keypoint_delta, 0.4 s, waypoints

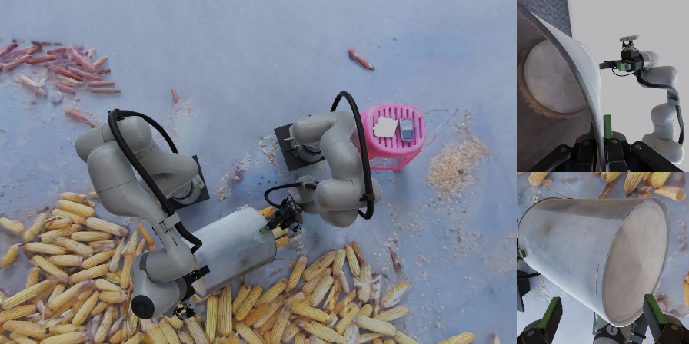R -230 1215 -155, 23 96 13, -86 27 -43, 86. L 18 1404 1, -72 -47 -50, 42 -88 21, 5. Camera 1672, 0 98 19, 100 0 0

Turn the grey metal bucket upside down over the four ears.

R518506537510490497519499506 L518523507505492503507482505
